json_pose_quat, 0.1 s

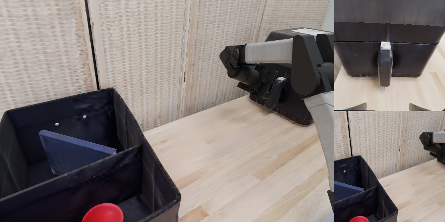R 445 -262 123, -7 -90 -42, -100 6 4, 74. Camera -9 461 491, 72 -48 -50, -54 -84 2
{"arm": {"position": [0.445, -0.262, 0.123], "rotation": [0.401, 0.586, -0.607, 0.357], "gripper": 0.074}}

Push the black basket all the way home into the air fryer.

{"arm": {"position": [0.444, -0.262, 0.121], "rotation": [0.403, 0.587, -0.607, 0.353]}}
